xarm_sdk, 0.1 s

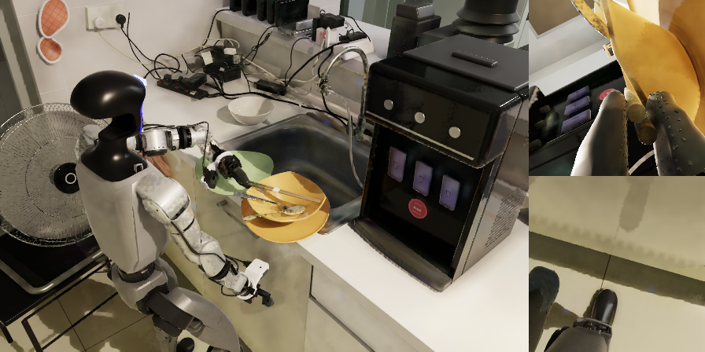R 249 -186 -275, 56 -2 -83, 7 -99 7, 77. L 303 -93 70, -18 -96 -20, 41 11 -91, 12. Camera -443 -793 784, 63 54 -56, 65 -76 0
right.set_servo_cartesian([249.4, -185.9, -274.9, 174.9, -33.4, 6.8])
right.set_gripper_position(844)
left.set_servo_cartesian([303.0, -92.6, 70.1, -102.2, 22.0, 165.1])
left.set_gripper_position(129)

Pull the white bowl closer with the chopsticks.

left.set_servo_cartesian([303.4, -92.7, 69.6, -102.4, 22.1, 164.9])
left.set_gripper_position(0)
